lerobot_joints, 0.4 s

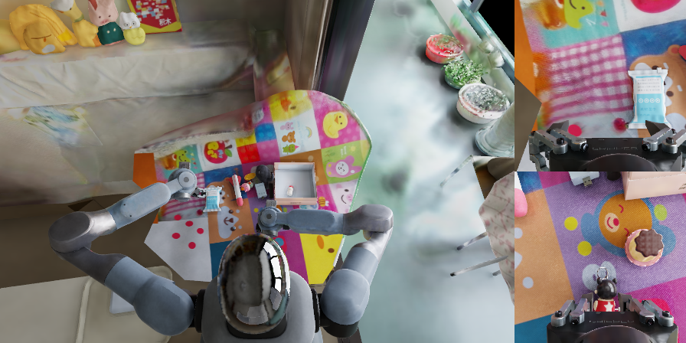R joints 6 58 -65 111 143 1 76, 371 -28 18, 18 6 -98, -11 -99 -8, 34. L joints -46 -31 87 -109 -150 32 -66, 487 296 152, 27 14 -95, 4 -99 -13, 102. Camera -92 -16 1348, 50 2 -86, 0 -100 -2
{"right_j1.pos": 5.7, "right_j2.pos": 57.9, "right_j3.pos": -65.0, "right_j4.pos": 111.0, "right_j5.pos": 142.6, "right_j6.pos": 0.9, "right_j7.pos": 76.5, "right_grip.pos": 33, "left_j1.pos": -45.7, "left_j2.pos": -30.7, "left_j3.pos": 87.0, "left_j4.pos": -108.7, "left_j5.pos": -149.8, "left_j6.pos": 32.1, "left_j7.pos": -65.9, "left_grip.pos": 99}

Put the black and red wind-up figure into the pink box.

{"right_j1.pos": 6.5, "right_j2.pos": 57.9, "right_j3.pos": -65.7, "right_j4.pos": 111.0, "right_j5.pos": 142.9, "right_j6.pos": 0.9, "right_j7.pos": 76.0, "right_grip.pos": 0, "left_j1.pos": -45.7, "left_j2.pos": -30.7, "left_j3.pos": 87.0, "left_j4.pos": -108.7, "left_j5.pos": -149.8, "left_j6.pos": 32.1, "left_j7.pos": -65.9, "left_grip.pos": 100}
